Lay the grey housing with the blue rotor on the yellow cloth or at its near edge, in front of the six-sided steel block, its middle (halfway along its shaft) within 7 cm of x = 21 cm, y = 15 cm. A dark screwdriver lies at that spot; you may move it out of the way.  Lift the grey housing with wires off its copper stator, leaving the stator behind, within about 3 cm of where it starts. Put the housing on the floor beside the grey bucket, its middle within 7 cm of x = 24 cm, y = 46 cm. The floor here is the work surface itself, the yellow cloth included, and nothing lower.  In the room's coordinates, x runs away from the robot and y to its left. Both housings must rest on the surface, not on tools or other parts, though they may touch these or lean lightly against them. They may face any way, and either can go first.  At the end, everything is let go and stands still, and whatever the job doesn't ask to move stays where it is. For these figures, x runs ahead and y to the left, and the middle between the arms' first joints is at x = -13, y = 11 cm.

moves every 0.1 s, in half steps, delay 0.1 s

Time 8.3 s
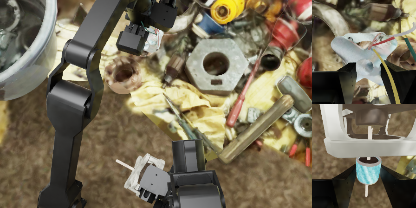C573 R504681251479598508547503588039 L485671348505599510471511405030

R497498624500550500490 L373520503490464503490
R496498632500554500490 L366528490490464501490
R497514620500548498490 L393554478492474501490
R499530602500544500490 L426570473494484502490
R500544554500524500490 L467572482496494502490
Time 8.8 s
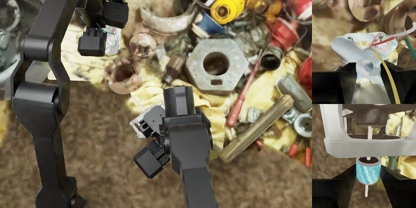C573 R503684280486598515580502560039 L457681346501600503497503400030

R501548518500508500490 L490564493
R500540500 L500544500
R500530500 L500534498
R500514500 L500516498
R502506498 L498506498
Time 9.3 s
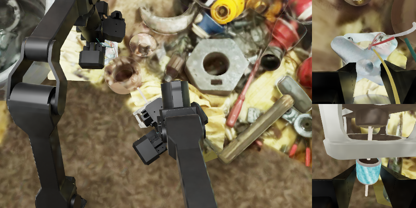C573 R503692283486598517582501558039 L456691345501600503497503400029

R502506498
R500508496
R500506496
R502506498
R502506498
R502506496
R500506498
R500506496
R502506496
R502506498
R500504498
R500506498500500498517 L500498502500500500540
R500506498500500498517 L500500500500500500540
R502506496498500500516 L502500500502500500538
R502504496 L500502500500500500517
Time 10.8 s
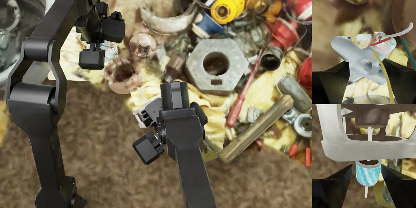C573 R503693283487598517581501558056 L455691344501600503497503400073

hold
hold
hold
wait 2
R502486498 L500486498
R504472494 L500472498
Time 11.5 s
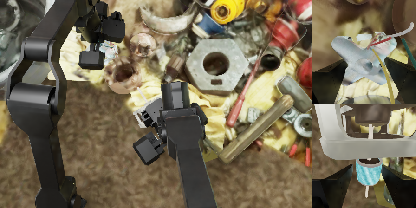C573 R503692282486598516582502558054 L455691345501600503497503400070

R509440489 L504434498
R511412483 L510404499
R513398483 L520392503506500498500
R514400477 L530396504506500498500
R511426487 L528426506506500498500
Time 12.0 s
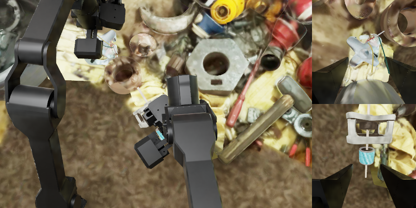C573 R506675279487598516582501558054 L458672345501600504497504400070

R507452490 L518452503
R502480496 L506482500
R500492500 L502494500
hold
hold
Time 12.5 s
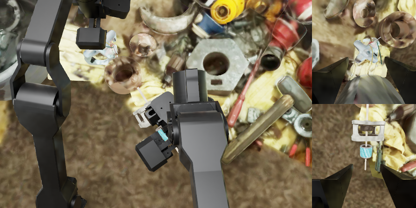C573 R507666278487598516582501558054 L461664346502600506497506400070

hold
hold
hold
hold
hold
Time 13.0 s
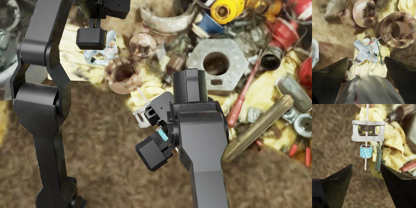C573 R507666278487598517582501558054 L461664346502600506497506400070

hold
hold
hold
hold
hold
